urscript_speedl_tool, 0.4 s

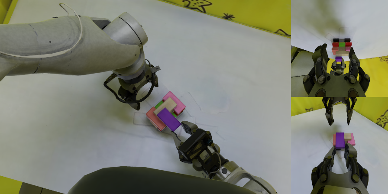R 83 929 117, -63 32 70, 74 0 67, 28. L -4 932 213, 20 96 -21, 74 -1 68, 65. Camera 1022, 0 98 21, 100 0 0

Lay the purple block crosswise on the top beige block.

speedl(in_tool([0.012, 0.000, 0.051, 0.00, 0.00, 0.00]), a=5) # right
rq_move(218) # right
speedl(in_tool([0.019, -0.032, 0.067, 0.00, -0.37, -0.01]), a=5) # left
rq_move(119) # left
